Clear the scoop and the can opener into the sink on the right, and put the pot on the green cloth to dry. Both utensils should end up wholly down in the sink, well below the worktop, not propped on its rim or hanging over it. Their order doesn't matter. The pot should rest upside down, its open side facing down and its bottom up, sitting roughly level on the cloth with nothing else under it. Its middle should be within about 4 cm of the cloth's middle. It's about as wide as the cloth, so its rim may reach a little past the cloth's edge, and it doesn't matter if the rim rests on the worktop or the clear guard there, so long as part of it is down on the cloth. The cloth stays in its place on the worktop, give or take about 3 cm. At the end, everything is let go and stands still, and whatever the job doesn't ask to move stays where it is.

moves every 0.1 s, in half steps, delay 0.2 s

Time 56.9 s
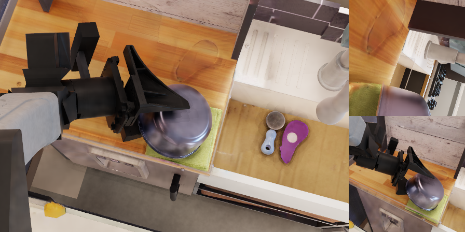C576 R501676293589541521536410523065

R490522506511512531500
R479514509511506523500
R468506515511502515500
R461498518512498511500
R457494519513496507500
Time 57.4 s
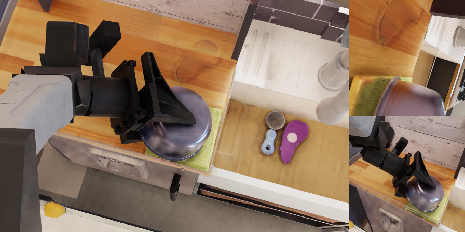C576 R501681289583555511553417517065

R452492520513494507500
R452492520513496505500
R450486519513496505500
R448482521514498503500
R444468518514498503500
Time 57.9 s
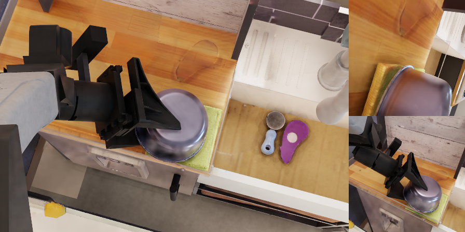C576 R495681287582557510555418517065

R443454513512498503500
R448432510512498503500
R451412507512498503500
R459400509514498503500
R465394508516498504500
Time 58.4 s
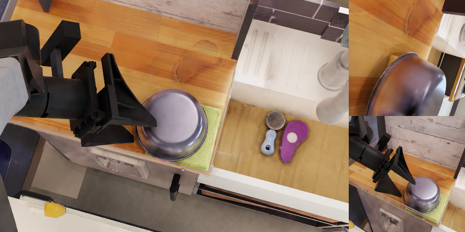C576 R486676287582557510555418518065

R476422507514498503500
R482452506512498503500
R486474505510496502500
R487480511512496503500
R486482517516494504500
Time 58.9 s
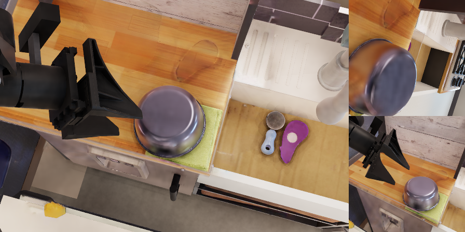C576 R483664287582556509554418516065

R487482520516494504500
R487482520516496504500
R492486515512498503500
R497494514508498502500
R498498508
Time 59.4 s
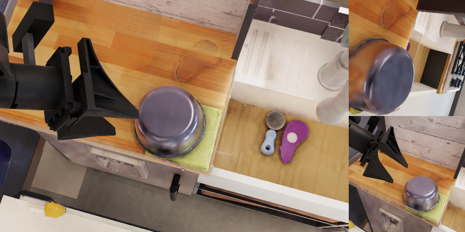C576 R481662288581556513555418514065

R499500504
hold
hold
hold
hold
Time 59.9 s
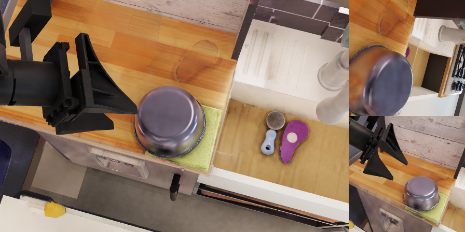C576 R481662289581557515555418512065

hold
hold
hold
hold
hold
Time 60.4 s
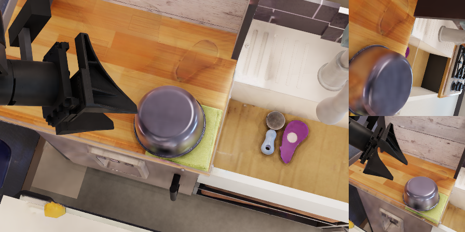C576 R481662289581557515555418512065

hold
hold
hold
hold
hold
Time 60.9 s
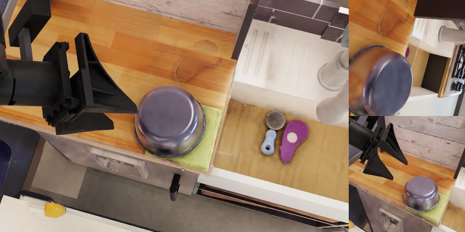C576 R481662289581557515555418512065

done
